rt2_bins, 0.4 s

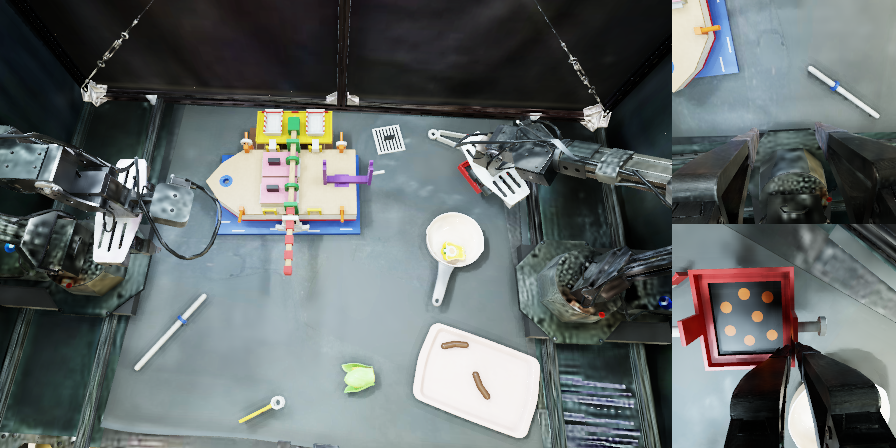R 199 -306 76, 14 -21 -97, -83 -56 1, 3. L 9 276 236, 0 -17 -99, -100 0 0, 45. Camera -208 -18 899, 35 2 -94, 6 -100 0

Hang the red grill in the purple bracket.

0 140 187 171 127 128 183 255 128 128 128 128 128 128 72
